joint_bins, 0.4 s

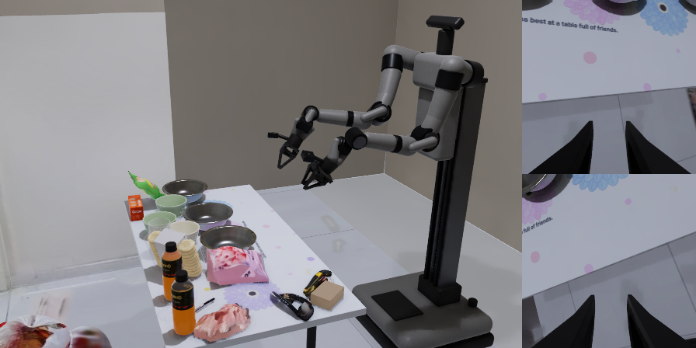R joints -12 -29 22 -87 -3 65 10, 656 -133 154, 57 9 -82, -32 -89 -32, 26. L joints -10 -3 0 -92 13 62 -7, 654 100 159, 62 -34 -71, -16 -94 31, 26. Torso joints 695. Base. Camera 1399 1660 828, -32 -88 -34, -94 35 0

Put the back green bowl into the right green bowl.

128 128 128 128 128 128 128 75 128 128 128 128 128 128 128 73 128 143 122 130
